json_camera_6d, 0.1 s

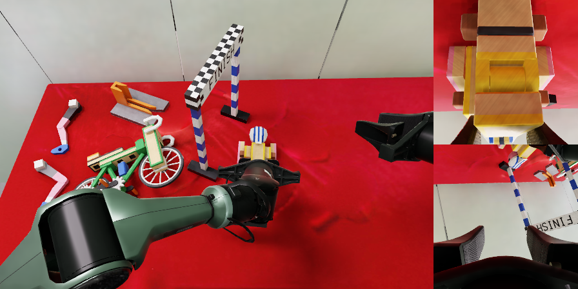R 261 -34 499, -51 -34 79, -86 25 -45, 52. L 92 44 683, 11 -24 96, -99 -6 10, 31. Camera 693, -4 -52 -85
{"right": {"position": [0.261, -0.034, 0.499], "rotation": [0.044, 0.906, 0.420, -0.857, 0.250, -0.449], "gripper": 0.052}, "left": {"position": [0.092, 0.044, 0.683], "rotation": [-0.037, 0.968, 0.247, -0.993, -0.064, 0.100], "gripper": 0.031}}

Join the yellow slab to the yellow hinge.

{"right": {"position": [0.261, -0.033, 0.498], "rotation": [0.045, 0.906, 0.421, -0.858, 0.251, -0.449], "gripper": 0.053}, "left": {"position": [0.087, 0.045, 0.683], "rotation": [-0.043, 0.967, 0.252, -0.994, -0.067, 0.088], "gripper": 0.000}}
